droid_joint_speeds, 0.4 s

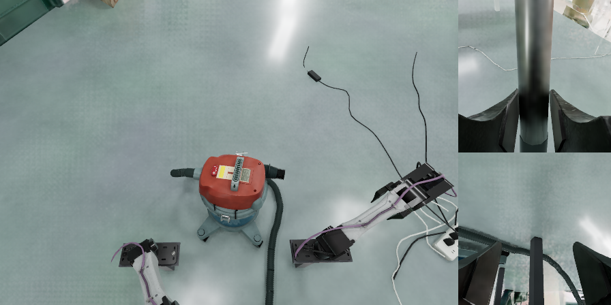R joints -62 150 107 -54 0 0, 188 -662 216, -6 12 -99, -88 -47 0, 86. L joints -144 148 126 25 0 -8, -605 -114 537, -81 -58 6, -57 81 13, 35. Camera -155 14 1260, 53 0 -85, -2 -100 -1

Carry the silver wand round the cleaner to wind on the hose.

[0.00, 0.00, 0.00, 0.00, 0.00, 0.00, 0.00, 0.00, 0.00, -0.01, 0.00, 0.01, 0.00, 1.00]
